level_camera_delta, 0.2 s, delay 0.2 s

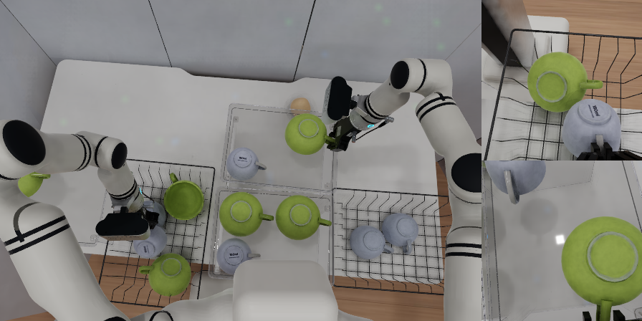R 236 870 318, -20 98 0, 21 4 98, 29. L -237 909 99, 3 95 -30, -100 3 -1, 8. Camera 1032, 0 96 29, 100 0 0

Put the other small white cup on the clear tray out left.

R500484499500500500501 L493447503499509495492
